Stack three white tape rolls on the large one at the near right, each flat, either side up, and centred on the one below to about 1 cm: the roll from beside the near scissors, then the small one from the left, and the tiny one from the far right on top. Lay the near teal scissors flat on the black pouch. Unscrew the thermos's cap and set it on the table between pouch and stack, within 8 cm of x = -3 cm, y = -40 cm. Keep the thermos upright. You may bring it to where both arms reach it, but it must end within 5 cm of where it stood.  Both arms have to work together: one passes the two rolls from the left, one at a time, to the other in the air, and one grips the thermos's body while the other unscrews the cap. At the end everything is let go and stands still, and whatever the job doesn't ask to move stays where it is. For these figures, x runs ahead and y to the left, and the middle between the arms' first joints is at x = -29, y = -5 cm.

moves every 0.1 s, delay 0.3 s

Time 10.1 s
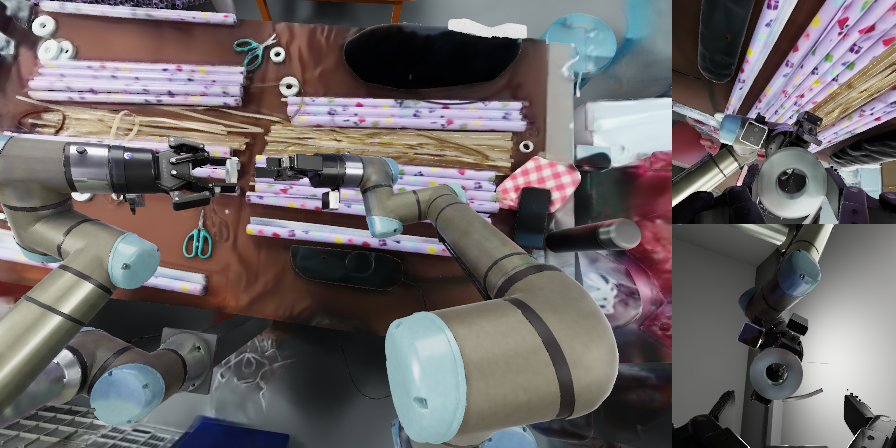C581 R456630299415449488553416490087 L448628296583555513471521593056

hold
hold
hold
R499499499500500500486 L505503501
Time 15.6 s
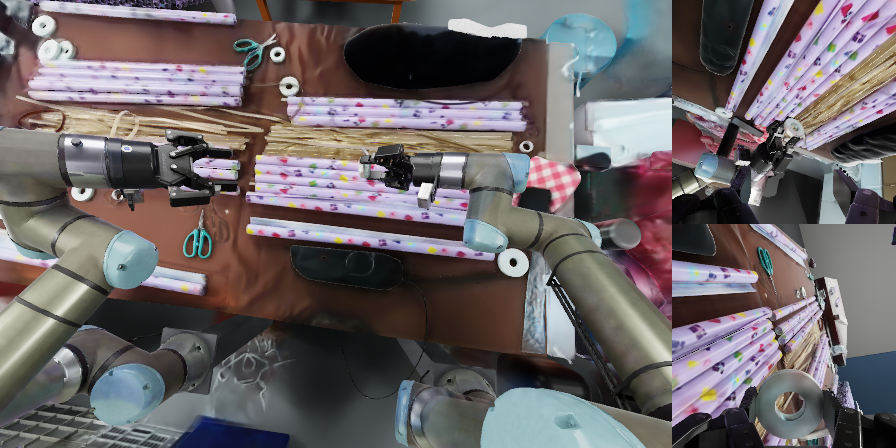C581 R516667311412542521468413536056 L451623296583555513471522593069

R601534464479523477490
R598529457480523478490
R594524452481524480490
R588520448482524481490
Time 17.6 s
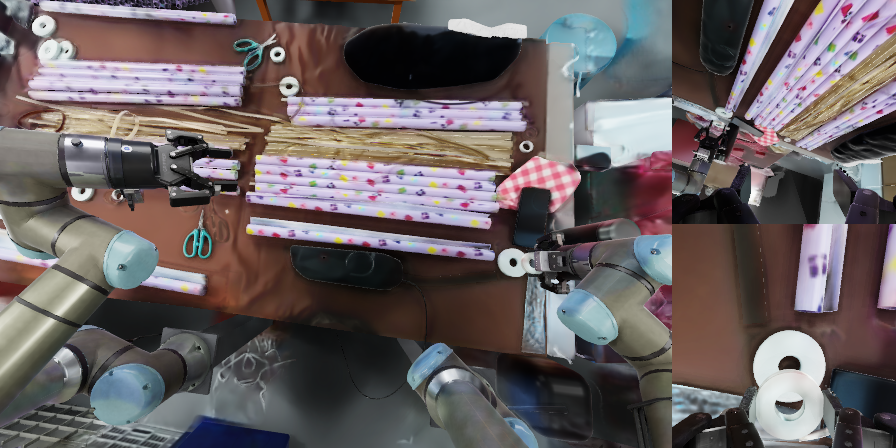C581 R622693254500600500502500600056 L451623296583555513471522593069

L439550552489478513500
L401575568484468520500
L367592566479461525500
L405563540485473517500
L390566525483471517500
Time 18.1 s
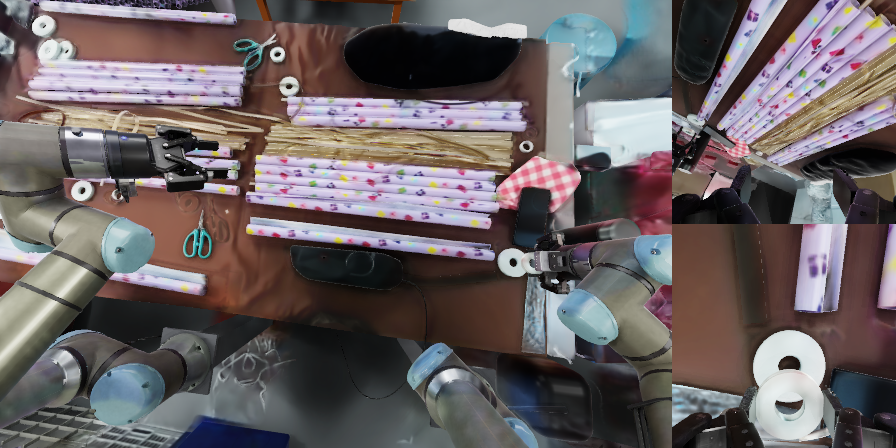C581 R622693254500600500502500600056 L437634308573565522452526584069

L365574511479467520500
L381564507482472518500
L385557488482475517500
L379557472480474517500
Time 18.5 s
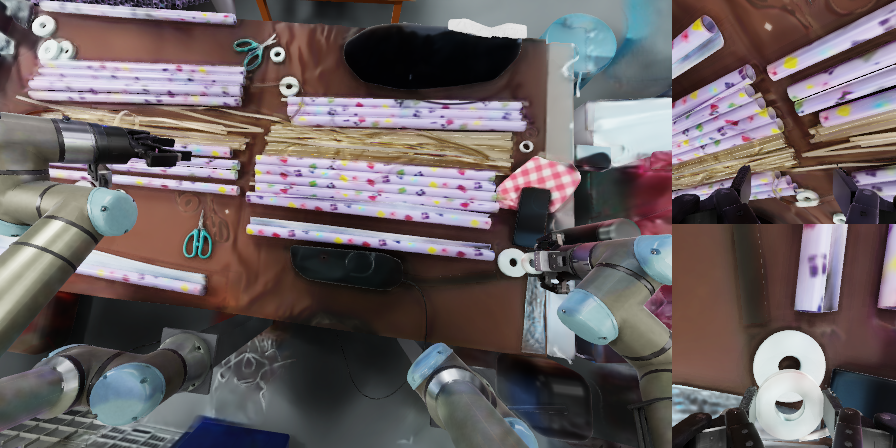C581 R622693254500600500502500600056 L395661323544585528418525551069

L395549474483477514500
L417537469485482511500
L430530467487485510500
L429529466487485510500
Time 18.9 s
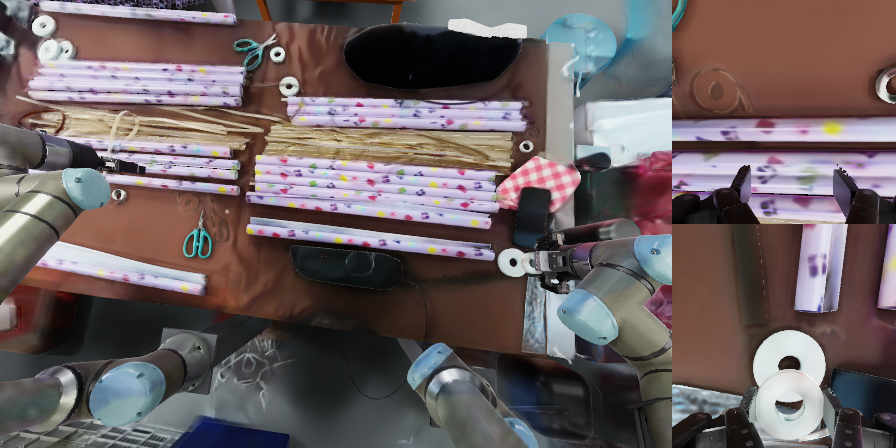C581 R622693254500600500502500600056 L348685318514598514402512513069

L470512484495494505500
L493503497
hold
hold
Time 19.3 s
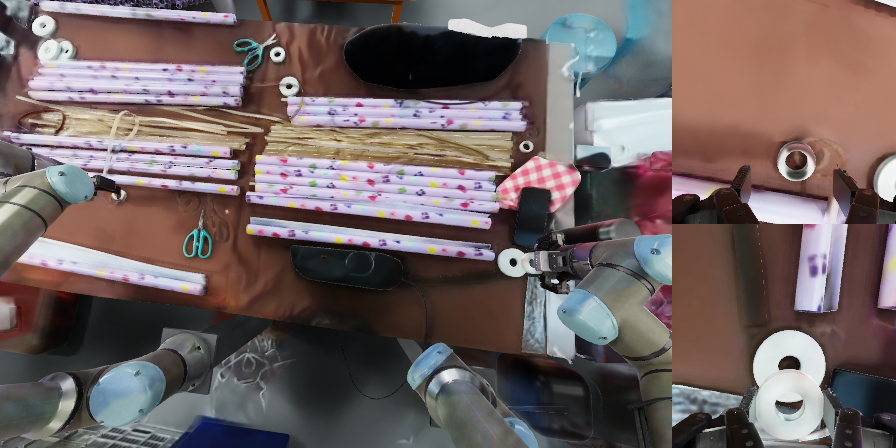C581 R622693254500600500502500600056 L324695307500600500400500494069

hold
R496505500 L500506502500500500490
R492510500 L500511502500500500490
R489514499 L500515501500500500491
R488513499 L501515501
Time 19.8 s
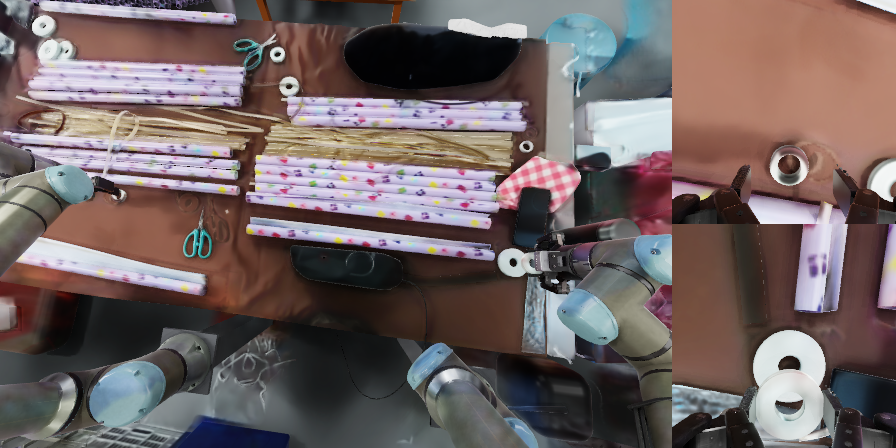C581 R622693254500600500502500600056 L323695306500600500400500493069

R488513499 L501515501
R489513500 L501515501
R493513500 L500514500
R497513500 L500514500
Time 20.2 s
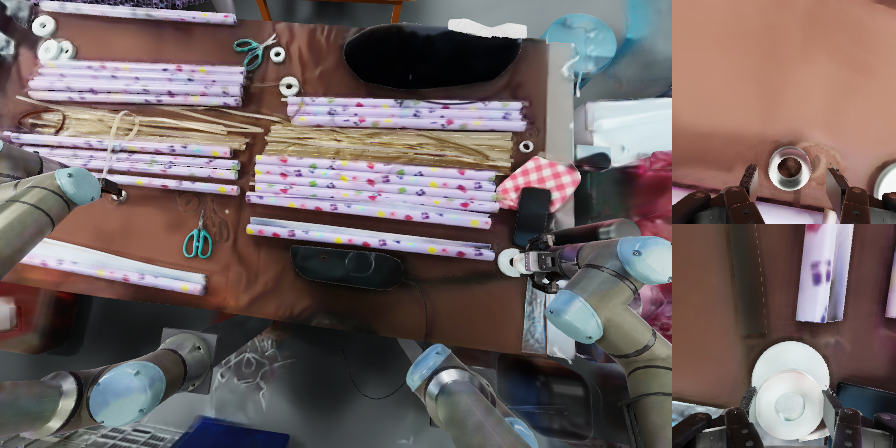C581 R619697254500600500502500600056 L323699307500600500400500493058

R499511500 L500511500
R499509499 L500509499
R498504499500500500514 L500505499499500500460
R498502499500500500514 L500503499499500500460
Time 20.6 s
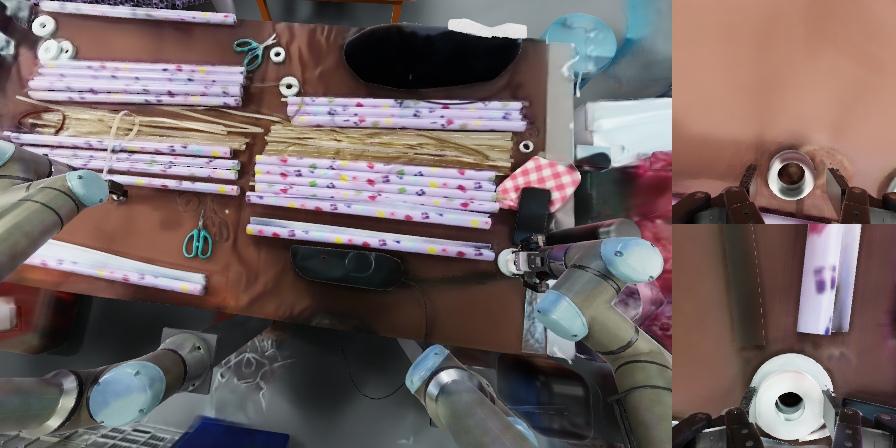C581 R616702254500600500502500600056 L323705308500600500400500493058

R499501500500500500514 L500501500500500500460
R499501500500500500508 L500501500500500500460
L500501500500500500460
L500501500500500499460
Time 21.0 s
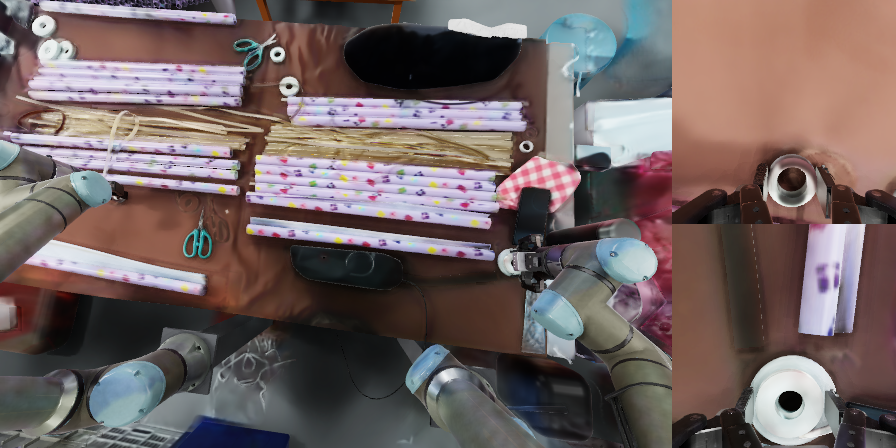C581 R616703254500600500502500600065 L323706307500600500400500493041

R499494500 L500495500500500499460
R500488500 L500489500
R500483500 L500483500
R501483500 L500482501
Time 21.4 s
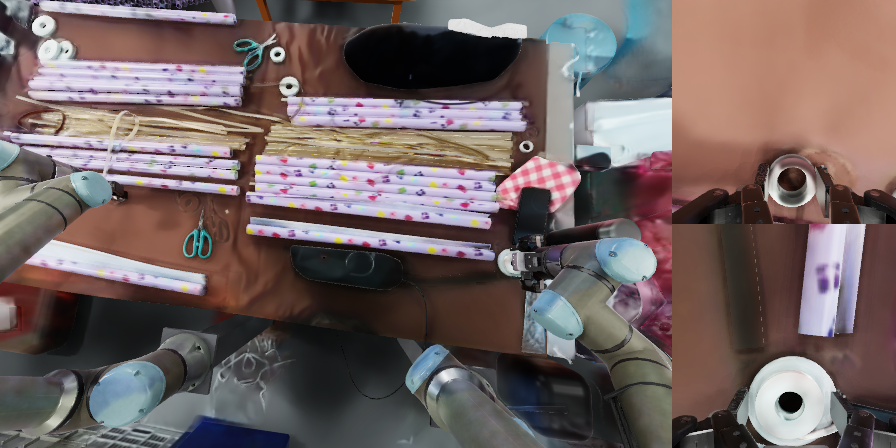C581 R616703254500600500502500600069 L323706307500600500400500493040

R501483501 L500482500
R501483501 L500482500
R501483501 L499481501
R500483500 L499483501
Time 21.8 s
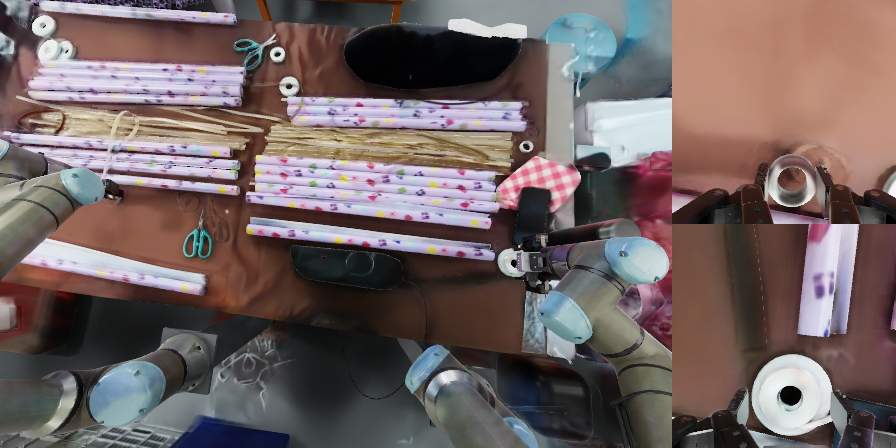C581 R616698254499600500502500600069 L323701307500600500400500493040

R501489500 L499489501
R501495500 L500495500
L500498501
hold
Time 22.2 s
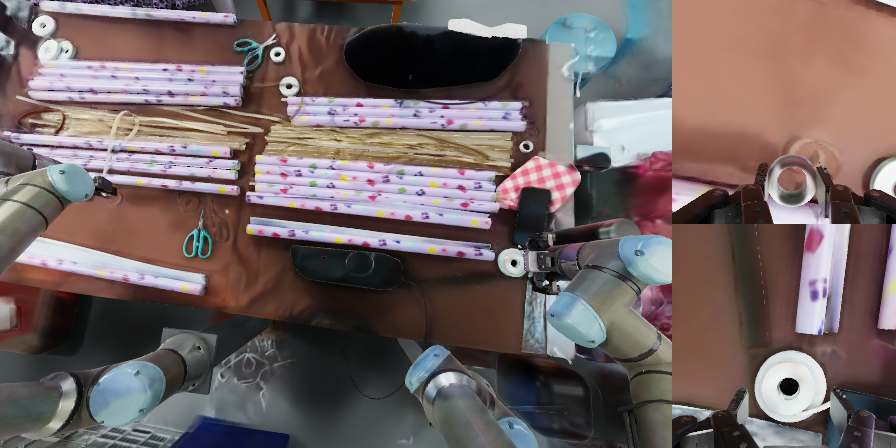C581 R616692254499600500502500600069 L323696307500600500400500493040

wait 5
L508497504501503499490
L532488516506511496490
L568474530513522491490
L604459539519534486490
L632444537524543483490
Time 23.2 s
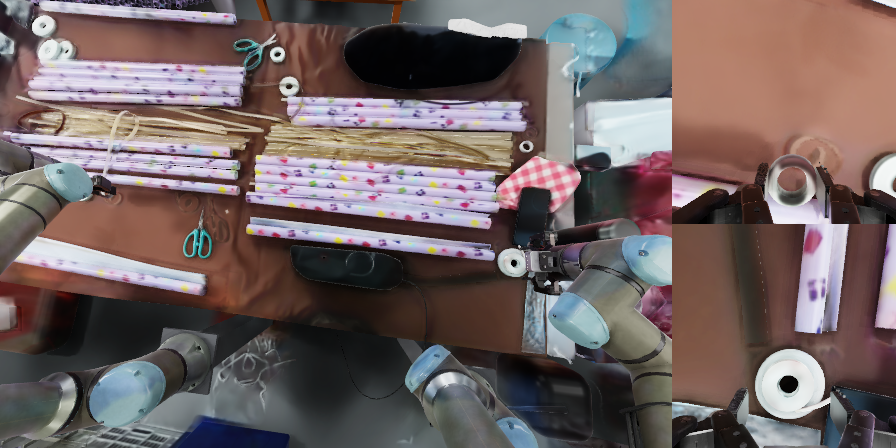C581 R616692254500600500502500600069 L325694309501600501400501496040

L653431525529551481490
L602452510520534488490
L605447496521536487490
L618435481525541485490
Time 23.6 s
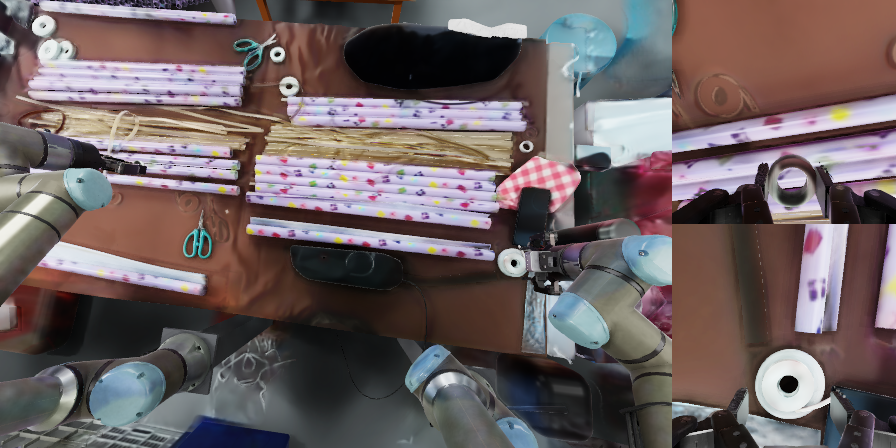C581 R616692254500600500502500600069 L364678322524595521410514541040

L603443481522536487490
L591445467521534487490
L588442455523536486490
L605426437529544482490
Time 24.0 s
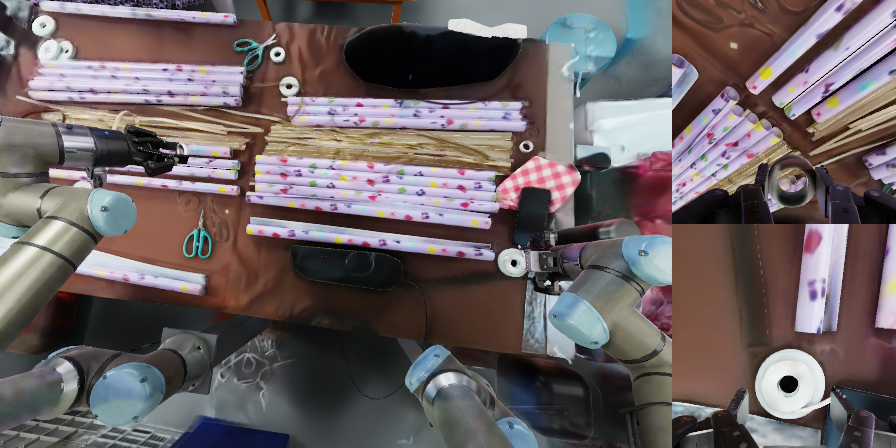C581 R616692254500600500502500600069 L402659321550582528439510579040

L573443443522533486490
L543465461514520491490
L518486482506509496490
L504498496
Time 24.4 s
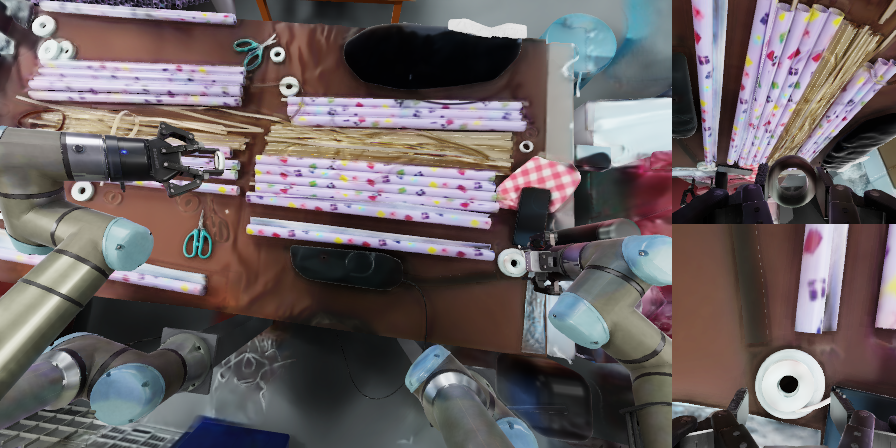C581 R616692254500600500502500600069 L440633303578560518487486598040

hold
hold
hold
R498500502
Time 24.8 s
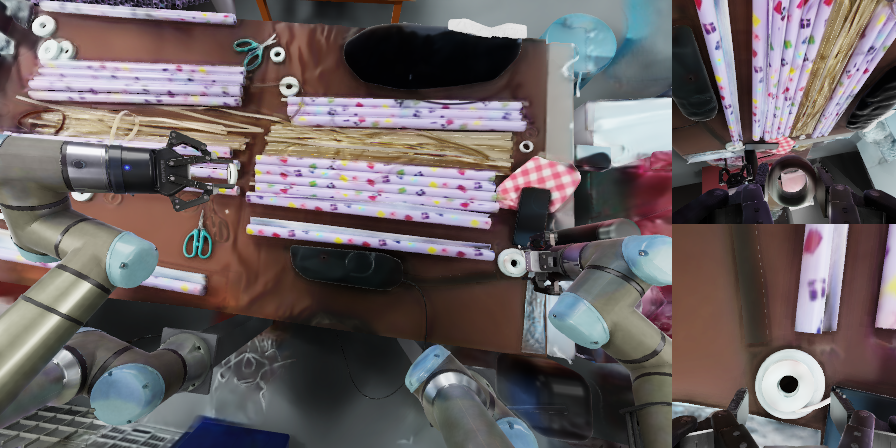C581 R616692254500600500502500600069 L448627296583554513499478598040

R493501508501501502500
R485501518503503504500
R477502527506504507500
R469501535507505509500
R460501542508506512500
R451499548508508515500
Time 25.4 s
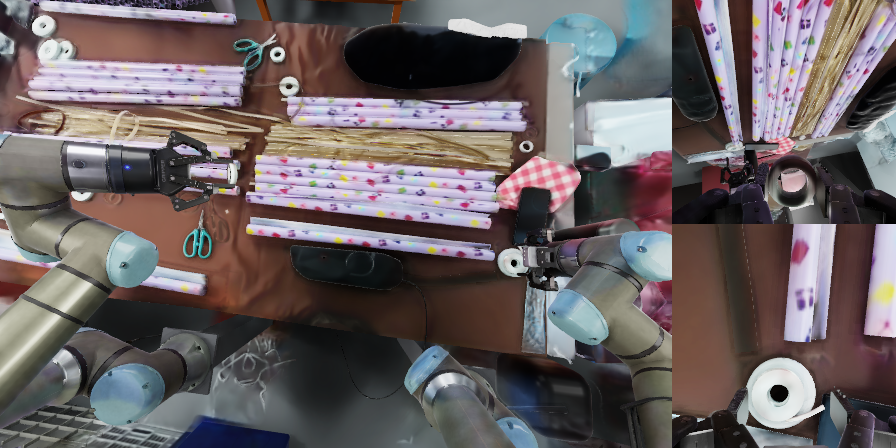C581 R613692258496600503504498600069 L448627296583554513499478598040

R442497551509509518500
R434493553508509521500
R426490554506509524500
R419486553504509526500
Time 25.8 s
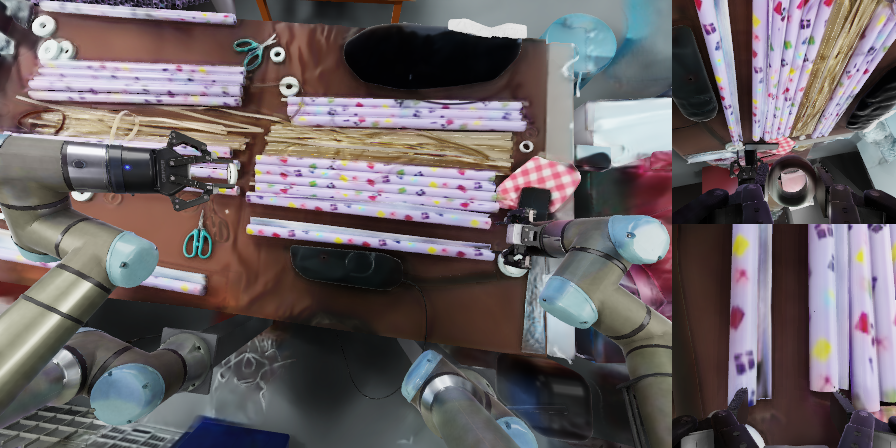C581 R598692273481597514514489598069 L448627296583554513499478598040

R413482550502510529500
R407477545499509531500
R403472540496508533500
R401468534493506534500
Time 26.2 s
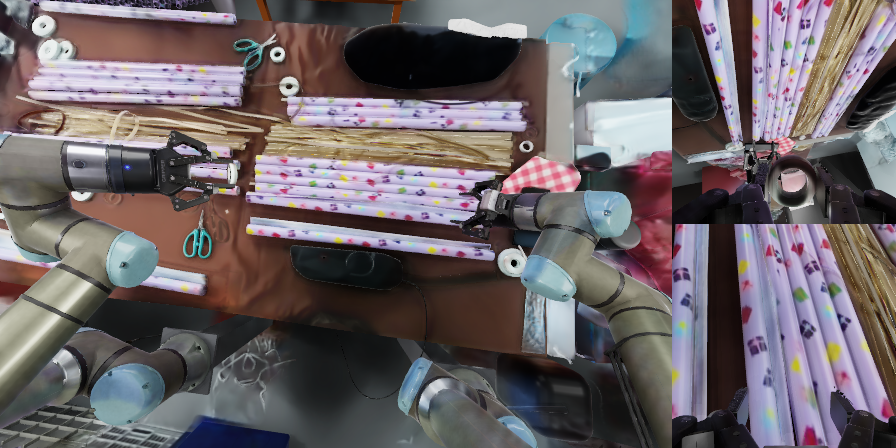C581 R570688293454586524530489595069 L448627296583554513499478598040

R401465526489504535500
R402462519486502536500
R405459511483500535500
R410458505481498535500
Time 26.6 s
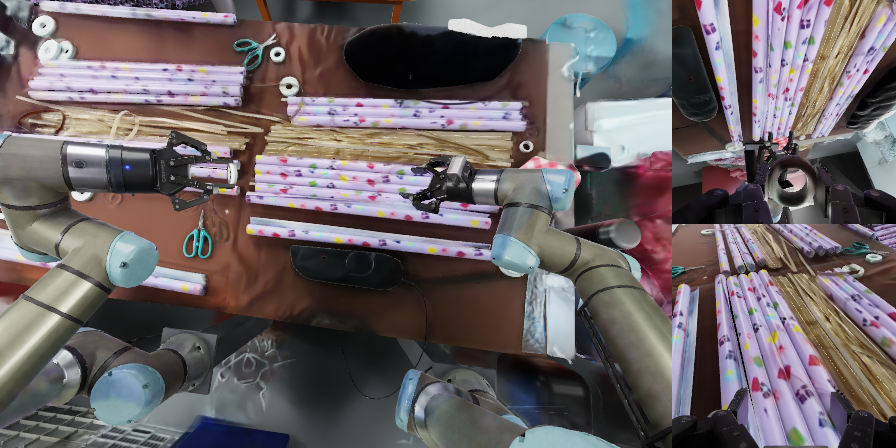C581 R535677307425561526540510591069 L448627296583554513499478598040

R416457499479496533500
R423458494477494532500
R430459489476491530500
R437462486476489529500
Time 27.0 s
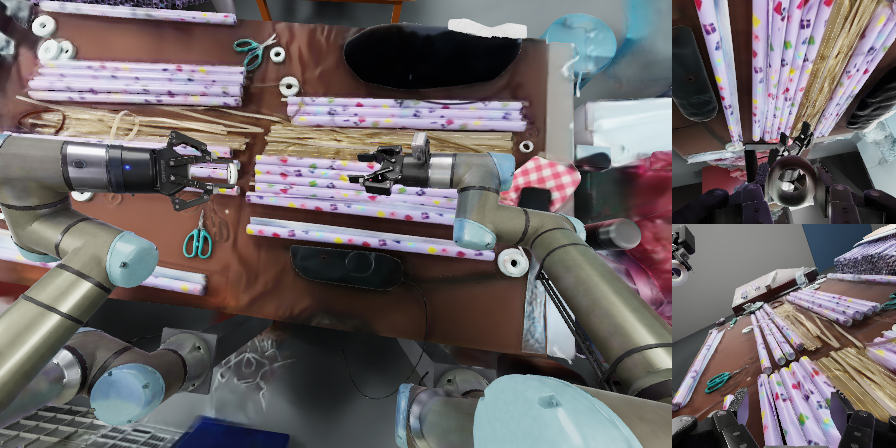C581 R501662311405527516527545585069 L448627296583554513499478598040

R445465484476488527500
R453468483476487525500
R460471483478486522500
R467475483479486520500
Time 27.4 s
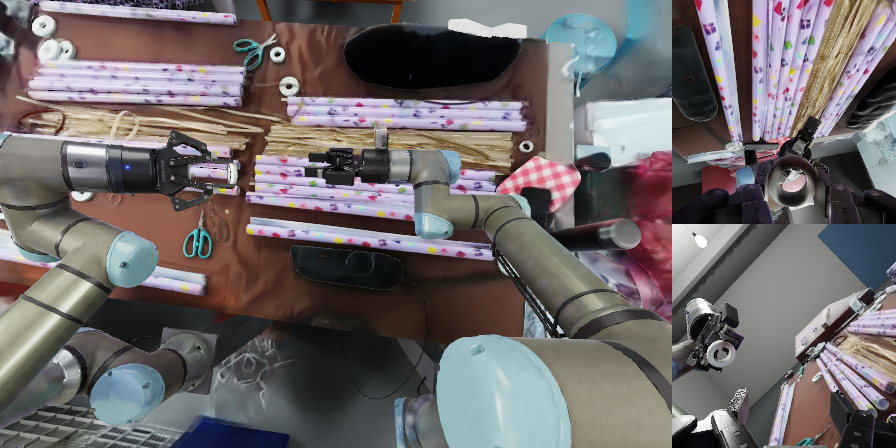C581 R476647308400491502495573568069 L448627296583554513499478598040

R473480484482486517500
R478483486483488515500
R482487488486489512500
R487490490489491510500
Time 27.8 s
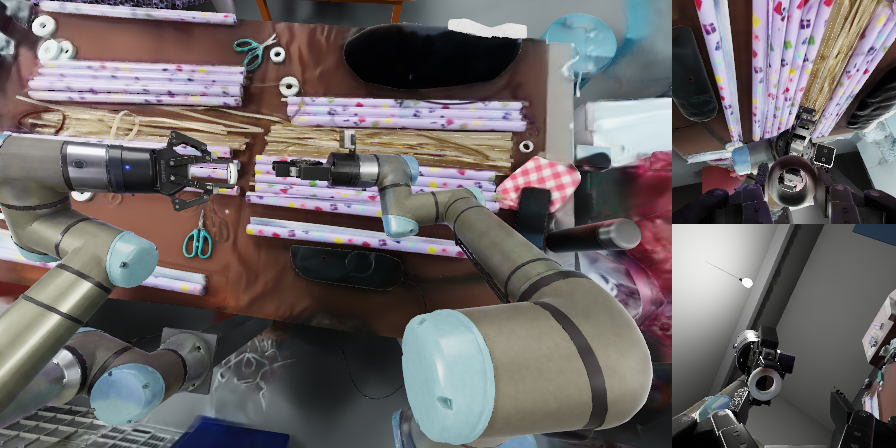C581 R462637302407463492463583542069 L448627296583554513499478598040

R491494493492493507500
R494496495495495504500
R497498497498498501500
hold
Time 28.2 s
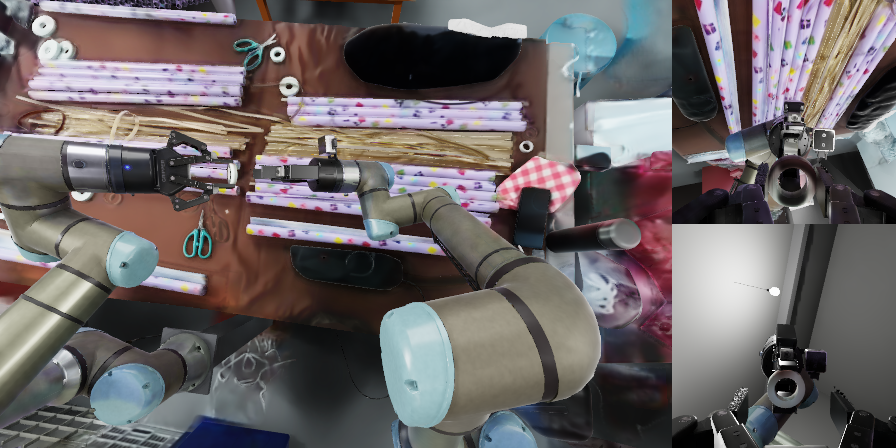C581 R456632298415448488447582521069 L448627296583554513499478598040

hold
hold
hold
R500500499500500500489 L505503501
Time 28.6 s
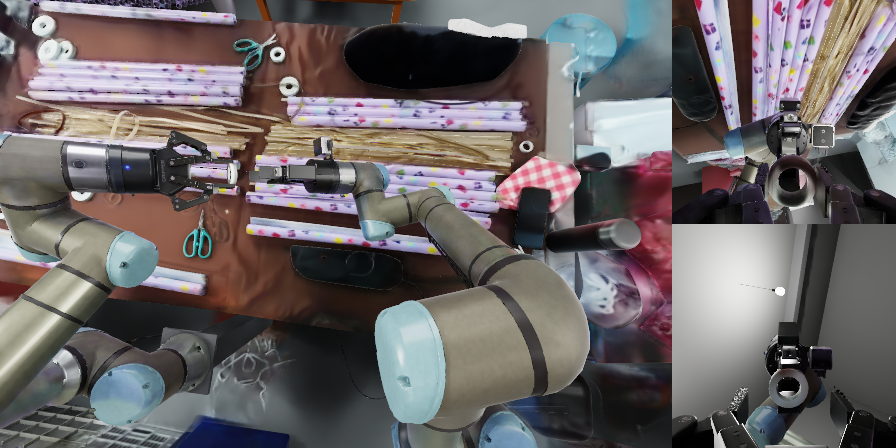C581 R455632297417446487444581518069 L448627296583554513499478598040

R500500500500500500489 L510506502
R500500500500500500490 L514509502
L514510501
L510507501
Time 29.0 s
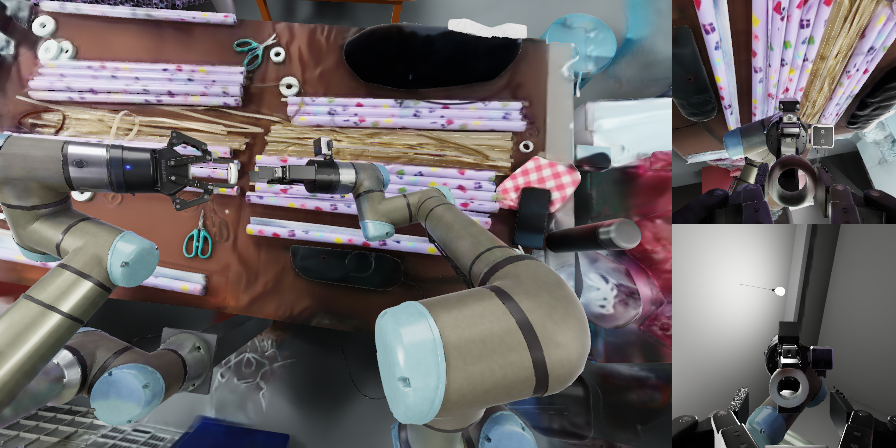C581 R455632297417446487444581518063 L449628296583554513499478598040

L509506501
L509506501
L509506501
L507506500
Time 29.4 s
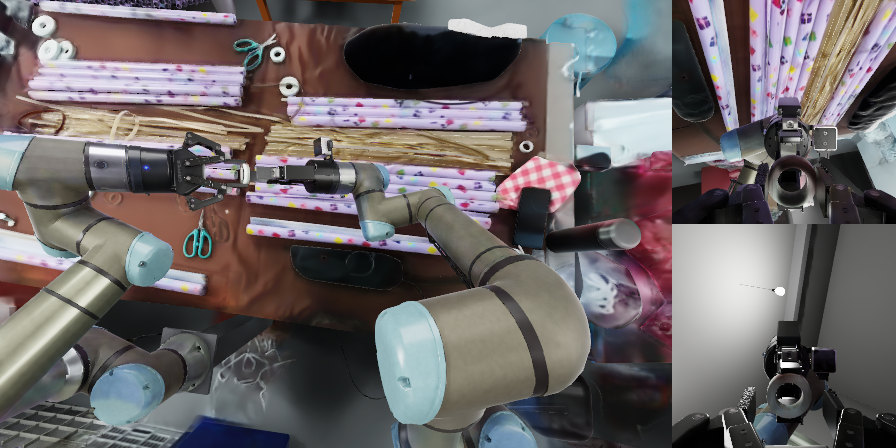C581 R455632297417446487444581518058 L453630297583554513499478598040

R500500500500500500460 L503503500
R500500500500500500460 L502502499
R500500500500500500460
R500500500500500500460
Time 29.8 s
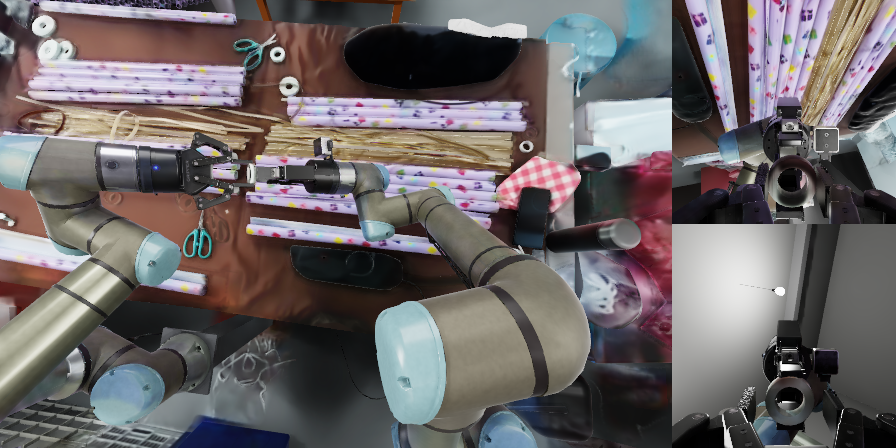C581 R455632297417446487444581518057 L456632297583554513499478598040

R500499500500500501461
R500499500500500501461
R500500500500500500461 L500501500500500501530
L500501500500500501530
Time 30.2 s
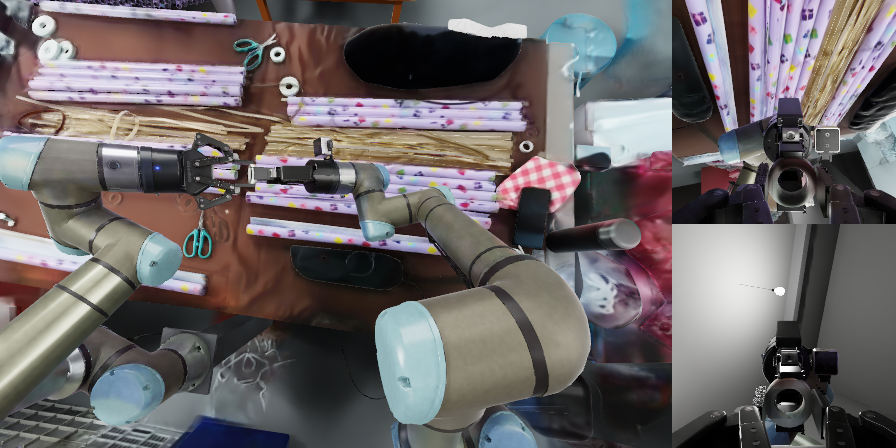C581 R455632297417446488444581518040 L456632297583554513499478598040

L500501500500500501530
L501499500500500500522
R500497500 L497494499500500500511
R500493500 L494489499
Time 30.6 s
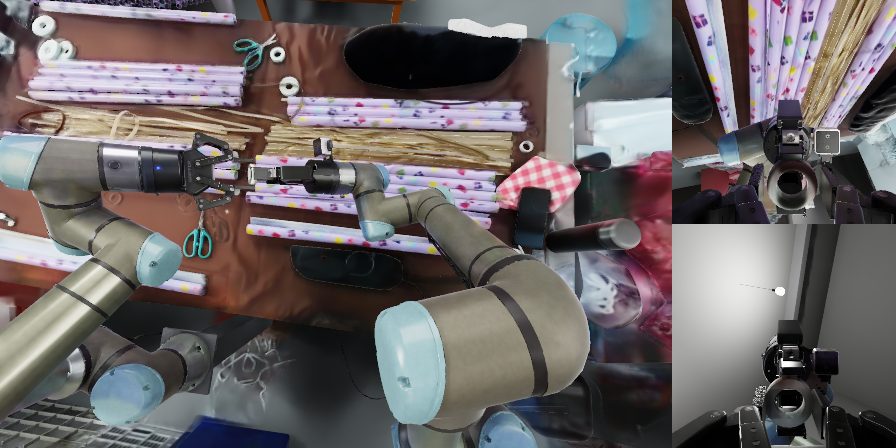C581 R455632297417446487444581518040 L456632297583555513499478598054

R500491500 L491485499
R500491500 L492485499
R500492500 L492485499
R500492500 L492486499
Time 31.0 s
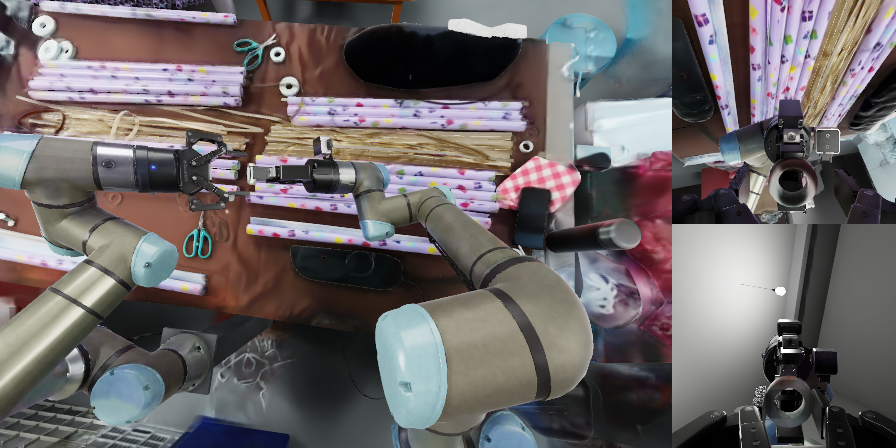C581 R455630297417446487444581518040 L455630297583555513499479598070

R500492500 L491486499
R500493500 L492487499
R500496500 L495491499
L498496500
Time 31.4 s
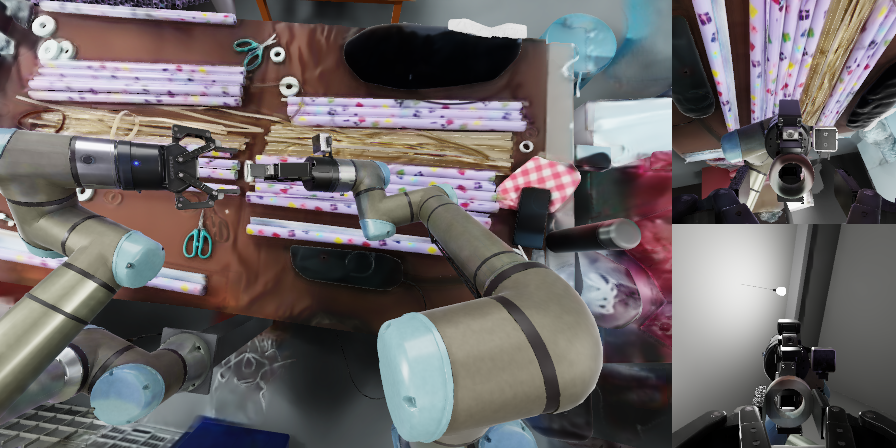C581 R455627297417446487444581518040 L452625297583555513499479598070

hold
hold
hold
R500501501
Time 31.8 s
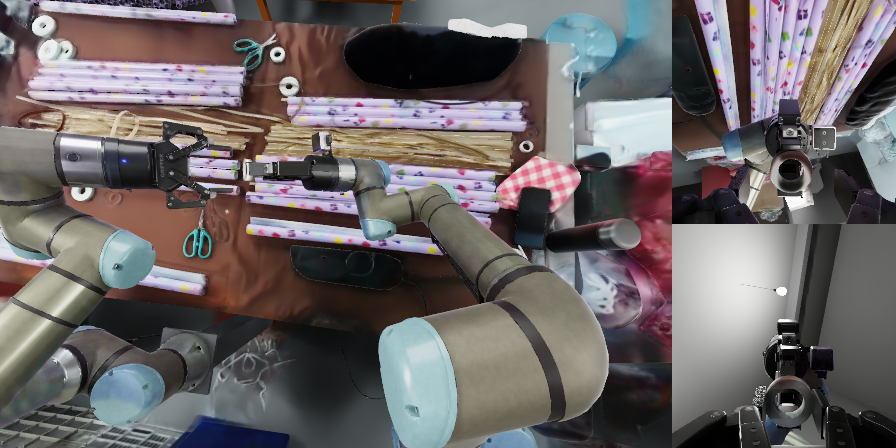C581 R455625297417446487444581518040 L450622296583555513499478598070

R502503502502502498490
R506506505505505495490
R510509507509508492490
R514512510512509490490
R518515512515511487490
R524519514517513485490
R529523514519514482490
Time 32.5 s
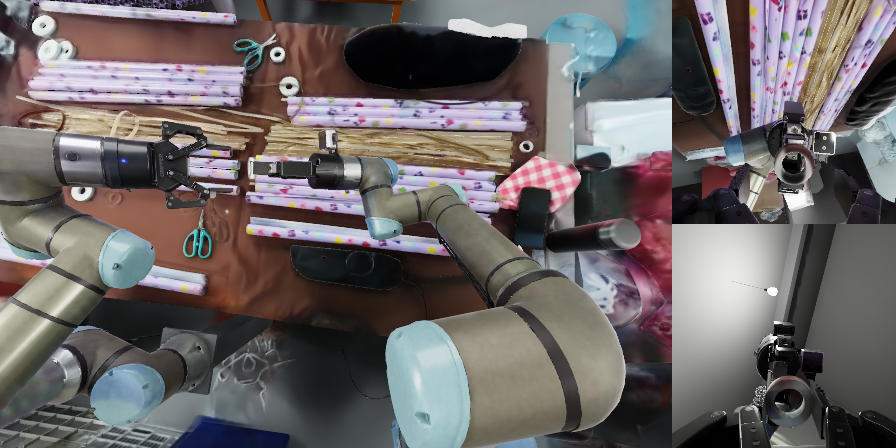C581 R457628299413453489452583527040 L450622296583555513499478598070

R535528516521514480490
R541532517523513477490
R549536516524513475490
R557539515524511473490
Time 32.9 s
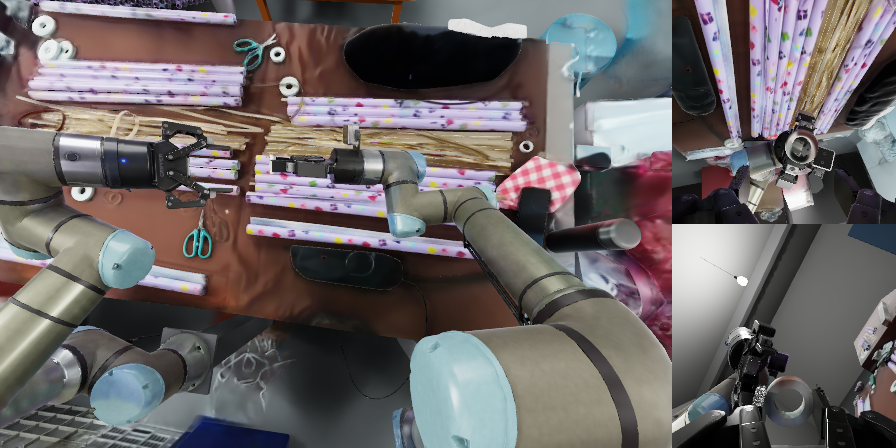C581 R466635304404473496475582552040 L450622296583555513499478598070

R565541513524510471490
R572543510524508469490
R579545505523506467490
R586545499521504466490
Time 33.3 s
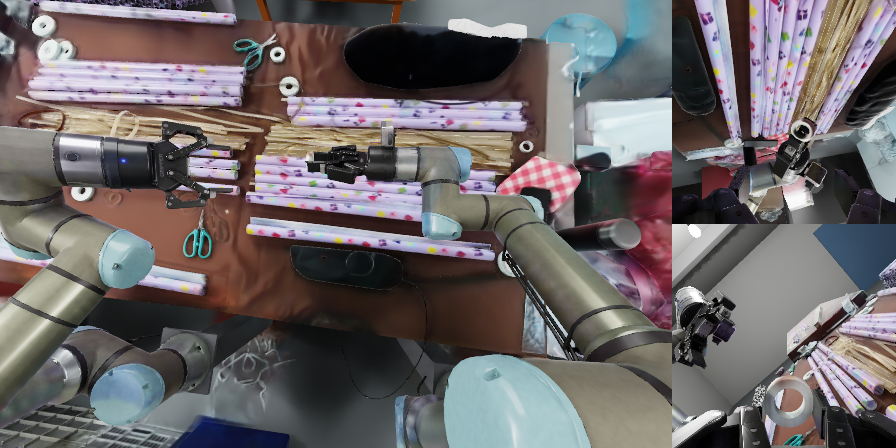C581 R484648309400505508509564576040 L450622296583555513499478598070

R591544493518501465490
R596542486515499465490
R598540480513497465490
R600537472510495465490
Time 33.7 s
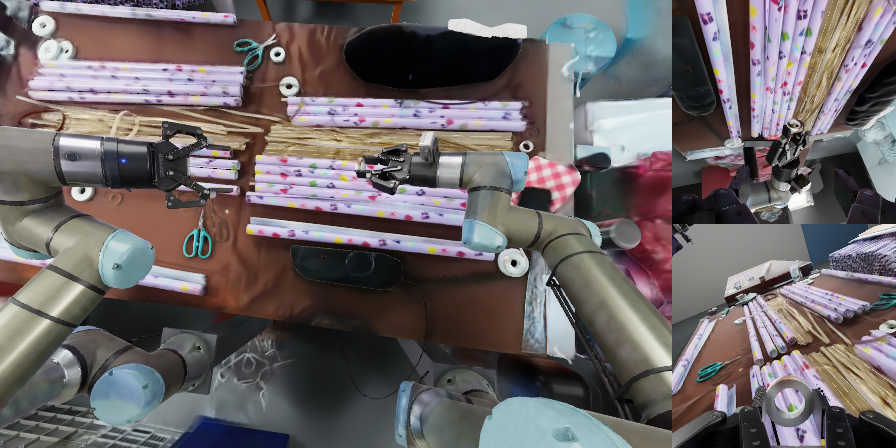C581 R514665311412541521535530589040 L450622296583555513499478598070

R599532465507493466490
R597527459503492467490
R592523454500491470490
R586519450497491472490
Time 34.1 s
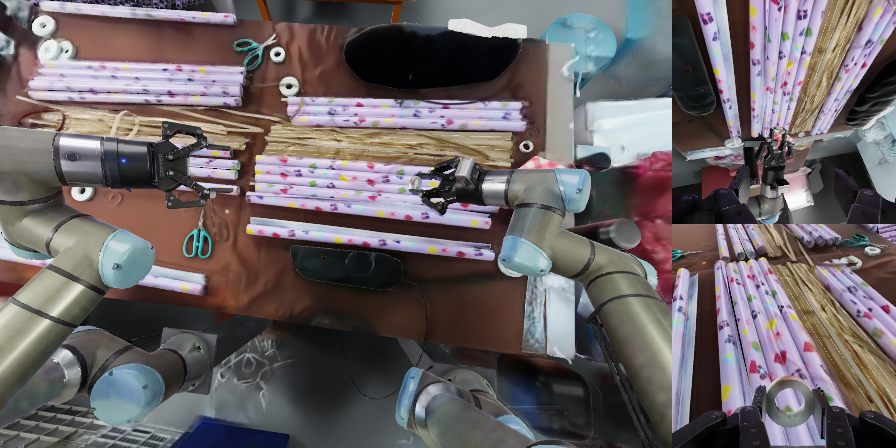C581 R550679303437573527537498593040 L450622296583555513499478598070

R580514447495491475490
R572510446494491477490
R564506447492491480490
R555504450491491483490
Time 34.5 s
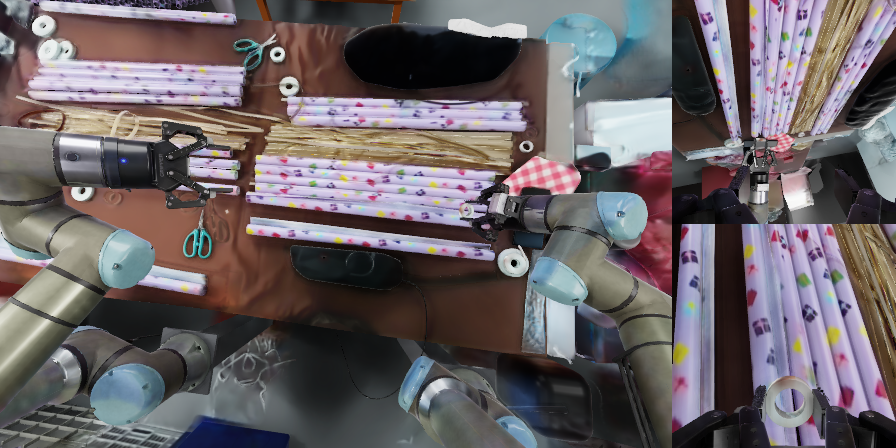C581 R583688286466592521523487596040 L450622296583555513499478598070

R547501454491493486490
R538500460493494488490
R529499467494495491490
R521499476495496494490
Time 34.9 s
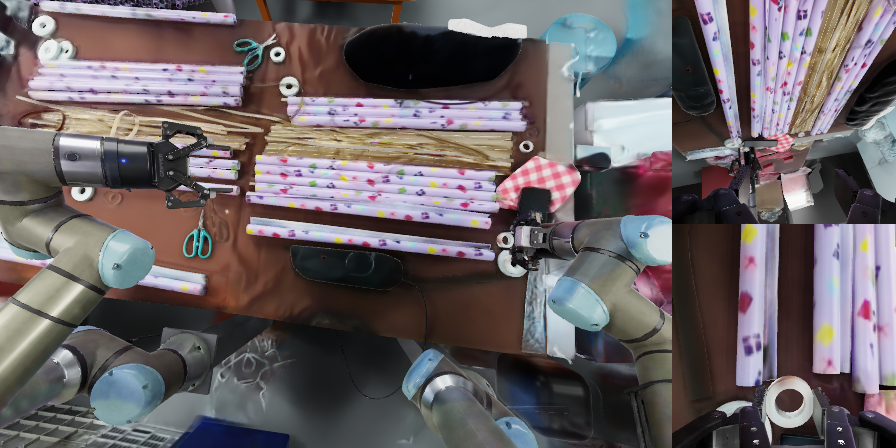C581 R606690267488599509509492599040 L450622296583555513499478598070

R512499485496498497490
R505500493
R501501498
hold
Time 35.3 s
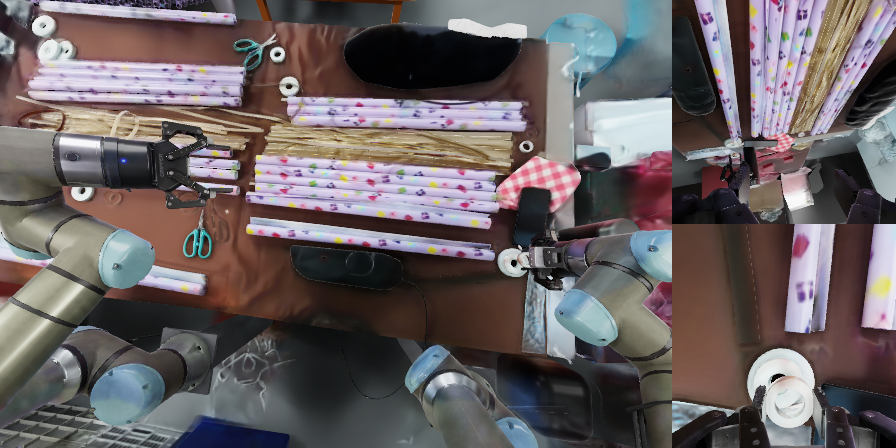C581 R617689256499600501503499600040 L450622296583555513499478598070

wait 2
L499502500
L498506499502501501500
L496513498504502504500
L494520498506504507500
L492526496508505509500
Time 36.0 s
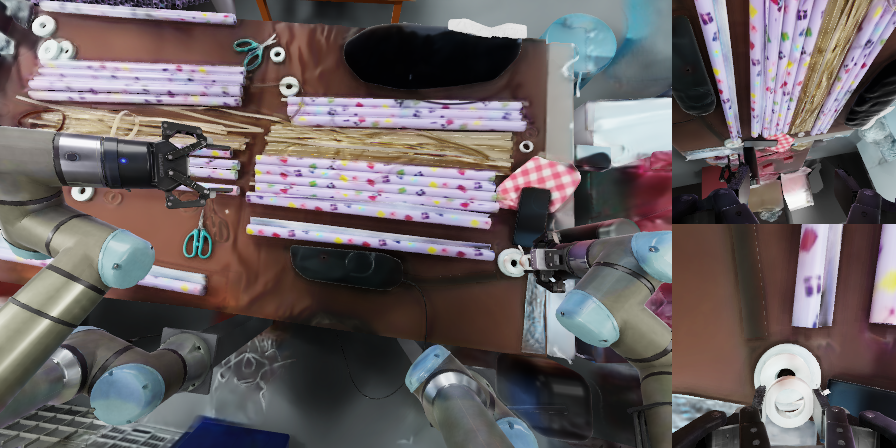C581 R617689255499600500502500600040 L450622296583555513499478598070

L489532495509507510500
L487537493511509512500
L484541492511511514500
L481544490512513516500
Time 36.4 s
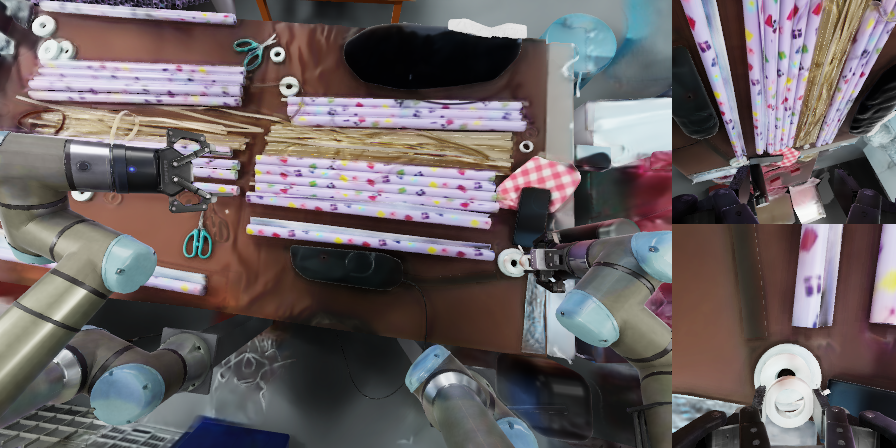C581 R618689254499600500502500600040 L447630295578561514506470595070

L477547488512514517500
L475548485513516518500
L472549483512518519500
L469548482512521520500
